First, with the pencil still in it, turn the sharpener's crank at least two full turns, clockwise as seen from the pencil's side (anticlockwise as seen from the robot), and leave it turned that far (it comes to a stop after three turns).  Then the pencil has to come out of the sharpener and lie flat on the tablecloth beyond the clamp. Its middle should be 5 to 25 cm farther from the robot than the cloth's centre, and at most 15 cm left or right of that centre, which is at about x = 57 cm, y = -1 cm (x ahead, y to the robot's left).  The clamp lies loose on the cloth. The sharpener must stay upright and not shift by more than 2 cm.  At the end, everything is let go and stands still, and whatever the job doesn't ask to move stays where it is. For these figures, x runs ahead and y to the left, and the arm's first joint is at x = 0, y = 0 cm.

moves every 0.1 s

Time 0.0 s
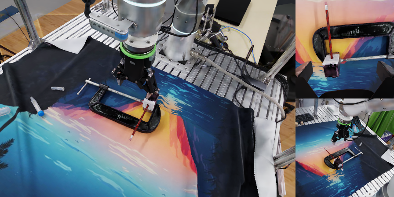C553 R506631354501600504590500456092e550479451

R508504505e501499505
R527515519499498499500e505498518
R548529539498495498500e511497533
R559539561499495499500e517498543
R554543575500495501500e521499546
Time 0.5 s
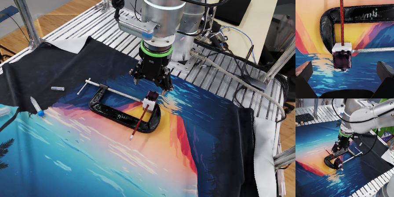C553 R520639363502600499591497458092e554478460

R540539575501495502500e522501541
R523528558502496503500e516502527
R510514530502498502500e508501512
R503504510
hold
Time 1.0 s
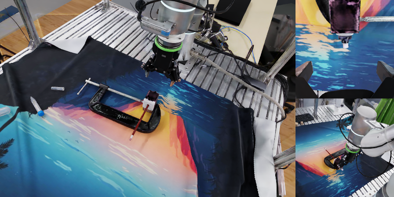C553 R531650384500600500593500462092e559479471

hold
hold
R500506500500500500460
R500512500500500500460
R501517503501500500460
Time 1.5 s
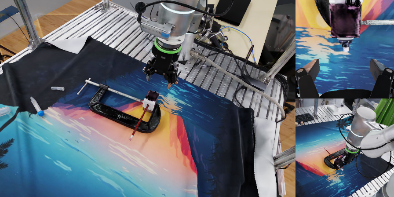C553 R531652382499600498593500462067e558479468

R501518505501500500460
R501518506501500499472
R501516506502500499479
R500515505502500500492
R500516503
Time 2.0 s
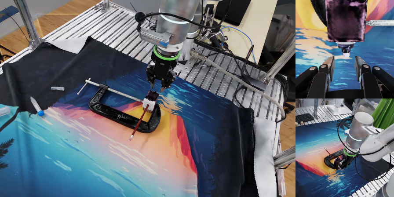C553 R531659382499600499593500463029e553479459

R501518505
R501517507
R499515507501501499489
R497515506501501499489
R492512509501501499489
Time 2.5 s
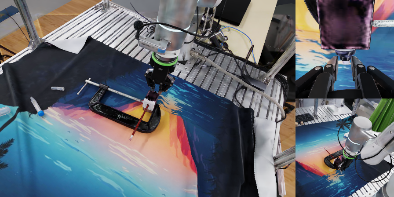C553 R531665382500600498593500463019e549479451

R488508510e489502495
R489505508e491502499
R493504506
R495501503
R495499503
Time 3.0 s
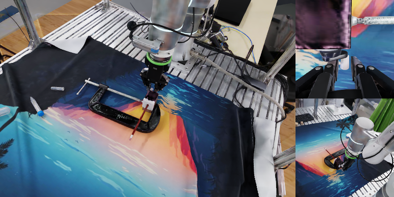C553 R526667385500600499593499463017e546480450

R495496503
R494494503
R501495498
R508497494
R508499495
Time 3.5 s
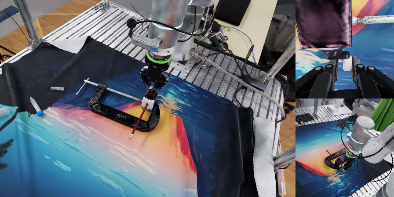C553 R527665386500600499592499462017e548480452

R506498496
R505497497
R505495497
R504494497
R503493496
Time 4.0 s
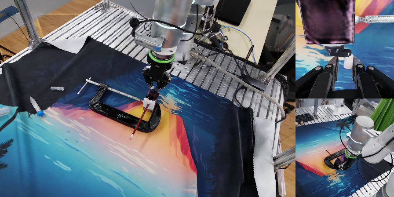C553 R528664386500600500592500462017e549479454

R502493496
R501492496
R501492496
R502492495
R502492496
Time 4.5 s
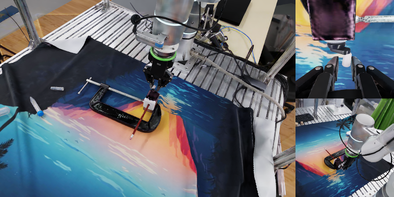C553 R529661385500600500592500462017e552479458

R502492496
R502492495
R503492495
R504492495
R505493495
